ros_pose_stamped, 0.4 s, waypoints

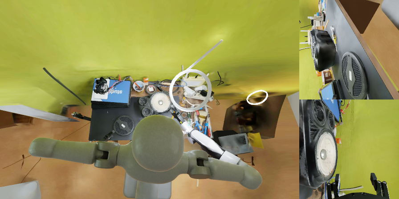R 360 -118 219, 76 63 -15, 14 5 99, 69. L 150 319 72, 70 -55 -47, -37 29 -88, 69. Camera -5 25 1317, 36 2 -93, 10 -99 1
right_pose: {position: {x: 0.3595, y: -0.1183, z: 0.2194}, orientation: {x: 0.338, y: 0.677, z: 0.599, w: 0.262}}
right_gripper: {position: 0.0685}
left_pose: {position: {x: 0.1499, y: 0.3194, z: 0.0718}, orientation: {x: -0.375, y: 0.770, z: -0.464, w: 0.226}}
left_gripper: {position: 0.0689}

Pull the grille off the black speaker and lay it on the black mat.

right_pose: {position: {x: 0.3595, y: -0.1182, z: 0.2195}, orientation: {x: 0.339, y: 0.676, z: 0.599, w: 0.262}}
right_gripper: {position: 0.0692}
left_pose: {position: {x: 0.1406, y: 0.3257, z: 0.1068}, orientation: {x: -0.375, y: 0.771, z: -0.463, w: 0.224}}
left_gripper: {position: 0.0691}
